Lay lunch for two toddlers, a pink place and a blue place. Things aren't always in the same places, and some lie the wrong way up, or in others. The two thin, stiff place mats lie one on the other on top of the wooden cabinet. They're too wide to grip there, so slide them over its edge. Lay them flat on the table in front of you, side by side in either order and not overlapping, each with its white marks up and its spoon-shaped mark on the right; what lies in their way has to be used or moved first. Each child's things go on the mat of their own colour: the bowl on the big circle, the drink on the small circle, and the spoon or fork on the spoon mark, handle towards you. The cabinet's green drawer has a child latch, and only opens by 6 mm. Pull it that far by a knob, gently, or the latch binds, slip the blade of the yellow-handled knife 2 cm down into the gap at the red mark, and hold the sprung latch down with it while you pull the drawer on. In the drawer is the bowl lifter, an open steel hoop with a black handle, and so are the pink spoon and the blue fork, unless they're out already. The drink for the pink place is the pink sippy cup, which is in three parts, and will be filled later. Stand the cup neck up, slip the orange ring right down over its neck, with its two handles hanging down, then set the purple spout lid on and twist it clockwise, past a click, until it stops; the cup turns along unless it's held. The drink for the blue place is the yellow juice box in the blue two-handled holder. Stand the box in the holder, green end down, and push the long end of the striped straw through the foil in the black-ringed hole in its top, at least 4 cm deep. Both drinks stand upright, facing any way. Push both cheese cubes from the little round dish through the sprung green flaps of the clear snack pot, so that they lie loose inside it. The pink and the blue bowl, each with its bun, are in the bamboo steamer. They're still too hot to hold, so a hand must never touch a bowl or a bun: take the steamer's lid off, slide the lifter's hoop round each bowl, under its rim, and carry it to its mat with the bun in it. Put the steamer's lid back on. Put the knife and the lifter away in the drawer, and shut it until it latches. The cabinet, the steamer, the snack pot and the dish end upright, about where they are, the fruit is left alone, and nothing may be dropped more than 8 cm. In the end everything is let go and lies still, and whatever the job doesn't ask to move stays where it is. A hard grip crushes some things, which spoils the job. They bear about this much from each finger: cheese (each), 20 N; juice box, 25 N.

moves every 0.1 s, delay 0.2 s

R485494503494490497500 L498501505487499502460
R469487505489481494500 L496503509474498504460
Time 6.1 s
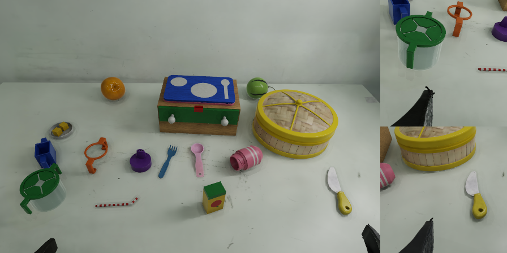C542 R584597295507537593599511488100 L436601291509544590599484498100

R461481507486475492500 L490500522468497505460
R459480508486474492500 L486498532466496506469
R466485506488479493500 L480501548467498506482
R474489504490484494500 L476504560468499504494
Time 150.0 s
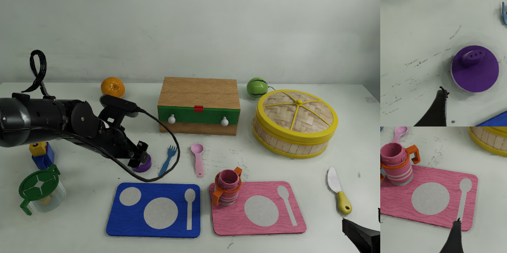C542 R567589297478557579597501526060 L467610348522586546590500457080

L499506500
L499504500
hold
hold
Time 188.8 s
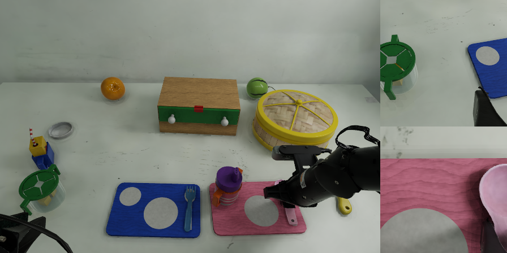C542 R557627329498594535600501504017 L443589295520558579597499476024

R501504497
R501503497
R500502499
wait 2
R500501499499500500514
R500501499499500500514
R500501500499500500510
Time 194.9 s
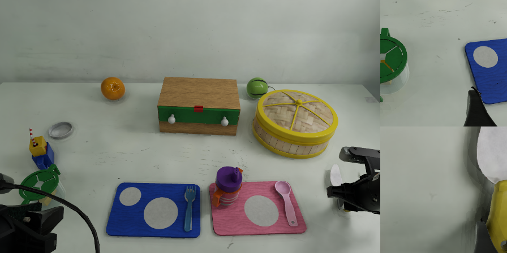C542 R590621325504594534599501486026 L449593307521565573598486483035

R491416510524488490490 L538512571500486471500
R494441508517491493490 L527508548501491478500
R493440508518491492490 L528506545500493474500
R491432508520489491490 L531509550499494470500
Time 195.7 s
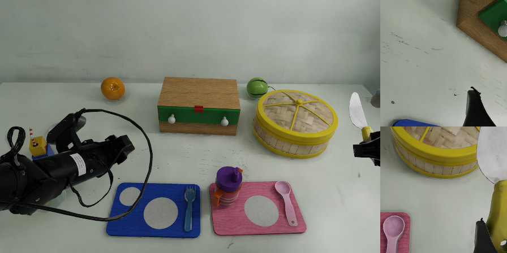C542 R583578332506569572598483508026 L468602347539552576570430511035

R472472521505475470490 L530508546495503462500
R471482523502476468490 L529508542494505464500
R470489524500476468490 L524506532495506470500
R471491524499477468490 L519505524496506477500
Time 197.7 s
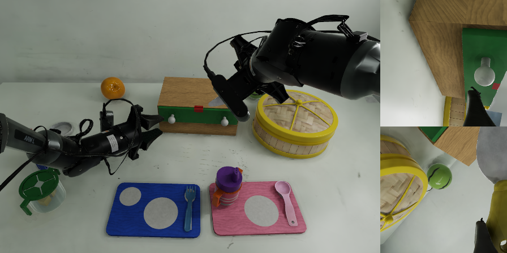C542 R531569371507558581428447545026 L482608371566525571516403519035

R465487527514483468490
R466487527515483469490
R467490524514484473490
R469493522513485476490
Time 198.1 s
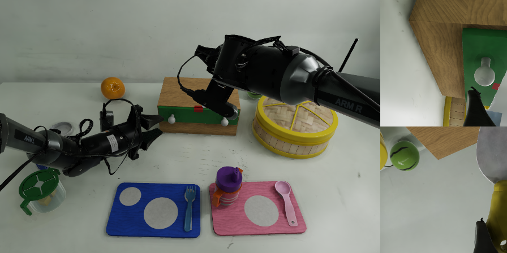C542 R521570379508548587408470525026 L482608371566525571516403519035

R479499514510490485490
R488504507507495492490
R494499502505498497490
R497496500503499499490
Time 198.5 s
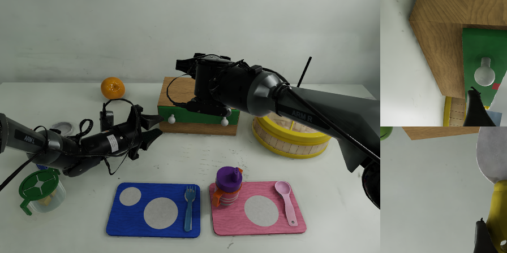C542 R513573386504537593401492508026 L482608371566525571516403519035

R497494499
R498493499
R498493499
R498493499
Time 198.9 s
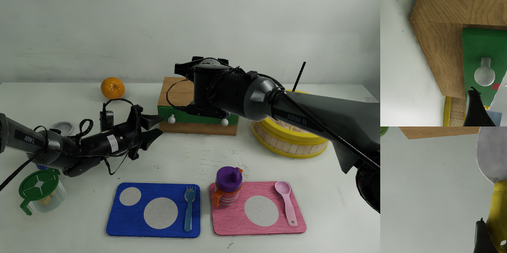C542 R512574386504536593401493507026 L482608371566525571516403519035

R498493499
R499494499
R500495499
R500495500
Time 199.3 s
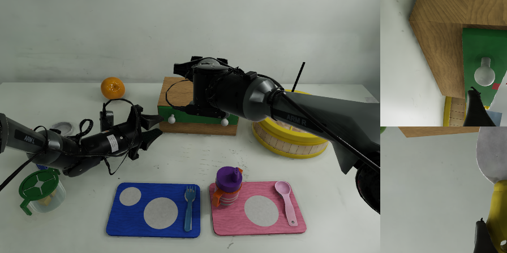C542 R511573386503535594400493506026 L482608371566525571516403519035

R500496500
R500496499
R500496500
R500497500
R500498500
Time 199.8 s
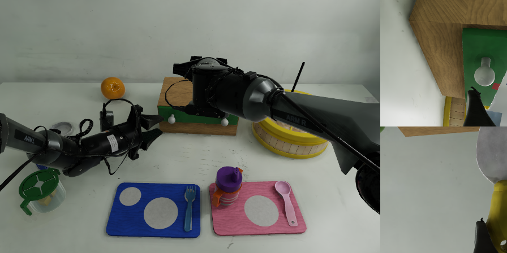C542 R511573386503535594400493506026 L482608371566525571516403519035

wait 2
R501502500 L510502510
R502506499 L520505521
R502506499 L523506526
R502506499 L523505526
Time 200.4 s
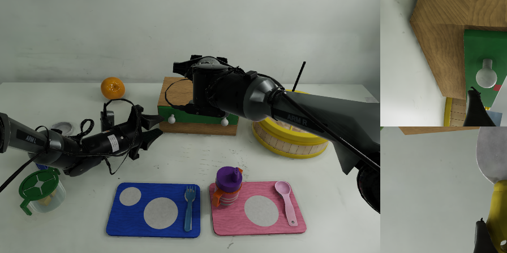C542 R512572386503534594401492506026 L484609374567525570517403518035

R502505500 L514503517
R502505500 L506501510
R501505500 L501499505
R501505500 L500498504
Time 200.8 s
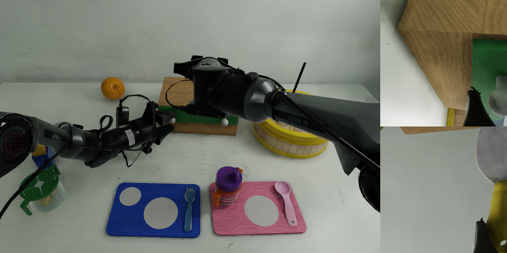C542 R512572386503533594401492507026 L490611379567525570517403518035

R501504500 L500498504
R501504500 L500498504
R500503500 L500498503
L501499501
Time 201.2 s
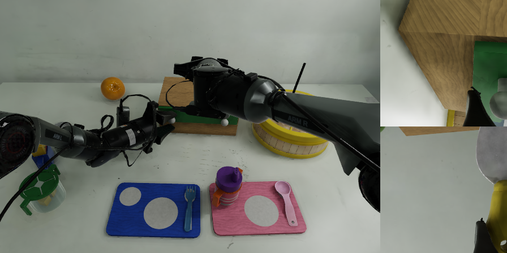C542 R512573385503534594401492506026 L489611380567525570517403518035

L501499500500499499477
L500499500501500499477
L500500500501500500489
L500499500501500500493
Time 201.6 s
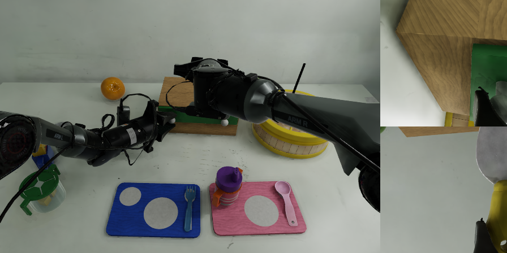C542 R512573385503534594400492506026 L489611380566525571516403519020

L500499500501500500493
L500499500501500500493
hold
hold
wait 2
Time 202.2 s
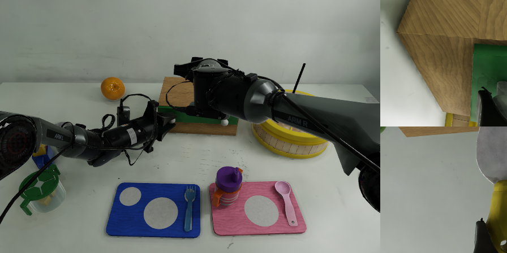C542 R512573385503534594400492506026 L489611380566525571516403519020

L500499498
L500499495
L499499492
L499500491
L500500493
L500500495
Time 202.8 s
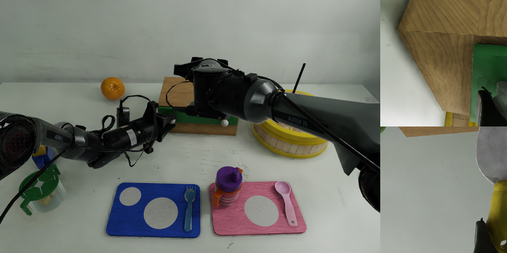C542 R512573385503534594400492506026 L489611379566524571516403518020

L500500496
L500500496
L500500500500500500490
hold
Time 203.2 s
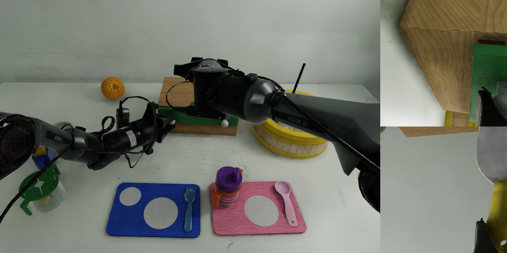C542 R512573385503534594400493506026 L489611379565524572516403518020

L500500500500500500504
hold
L500500500500500500490
hold
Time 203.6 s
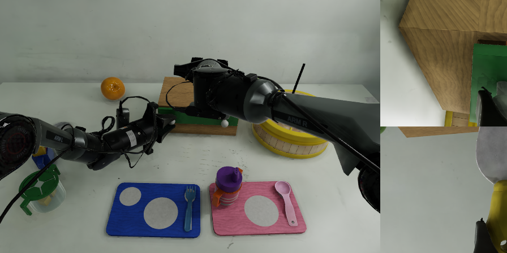C542 R512574385504534594400493506026 L489611379565524572516403518020

L500500500500500500504
hold
R500501500 L500500500500500500490
R499503500
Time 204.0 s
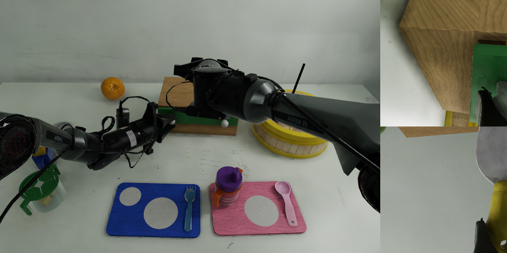C542 R512574385504534594400493506026 L489611379565524572516403518020

R499506500 L500500500500500500504
R499508500
R500510500 L500500500500500500490
R500511500
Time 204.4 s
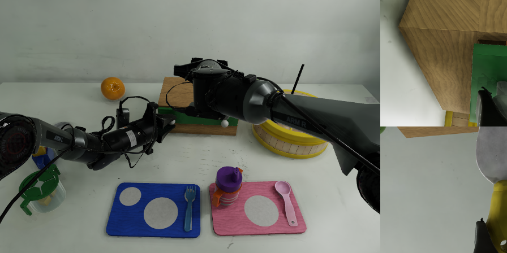C542 R512574386504534594401492507026 L489611379565524572516403518020

R500509500 L500500500500500500504
R500509499
R501510499 L500500500500500500490
R501509499
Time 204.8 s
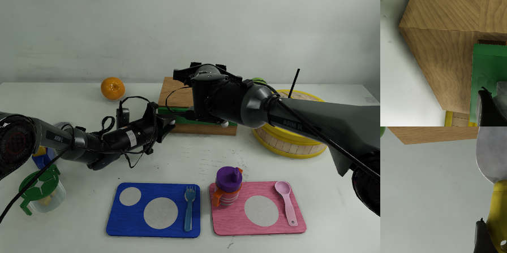C542 R511577386503534594400492506026 L489611379565524572516403518020

R500510500 L500500500500500500504
R500510500
R500509500 L500500500500500500490
R500512499
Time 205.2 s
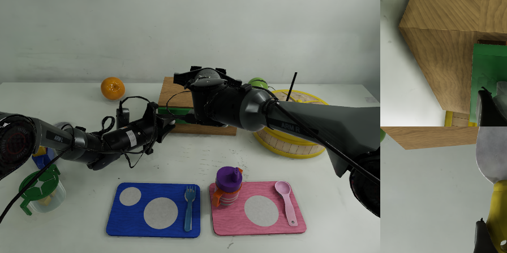C542 R511579386503533594401492506026 L489611379565524572516403518020

R500515499 L500500500500500500504
R500515499
R500514499 L500500500500500500490
R500512499
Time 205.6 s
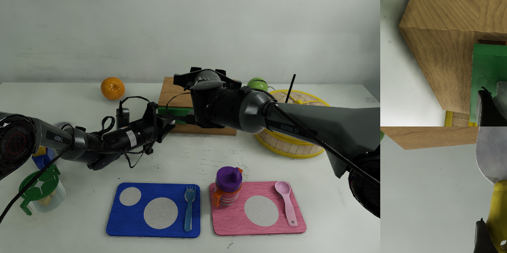C542 R511580386503532595401492506026 L489611379565524572516403518020

R501510499 L500500500500500500504
R501510499
R501510499 L500500500500500500490
R500509499
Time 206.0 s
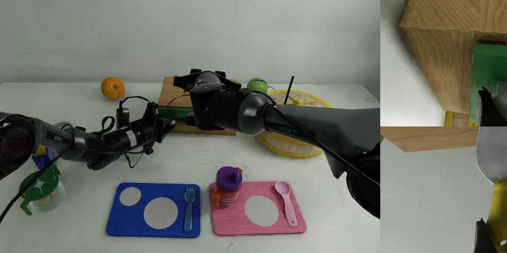C542 R511580386503532595401492506026 L489611379565524572516403518020

R500507499 L500500500500500500504
R500507499
R500507499 L500500500500500500490
R500506499
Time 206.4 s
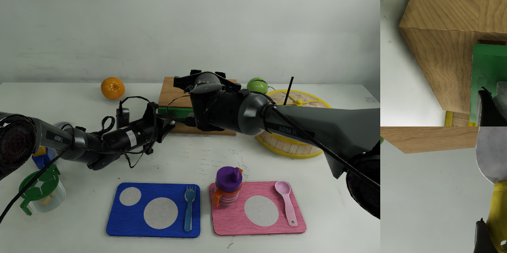C542 R511581386503533595401492506026 L489611379565524572516403518020

R500506499 L500500500500500500504
R501506500
R501505500 L500500500500500500490
R500505498 L500500497
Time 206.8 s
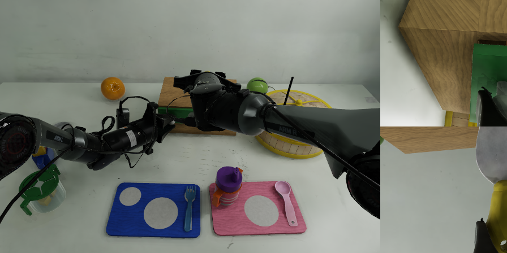C542 R511581386503532595401492506026 L489611379565524572516403518020

R500505497 L500500494500500500504
R500505497 L499500492
R500505498 L499501490500500500490
R500505498 L499500490
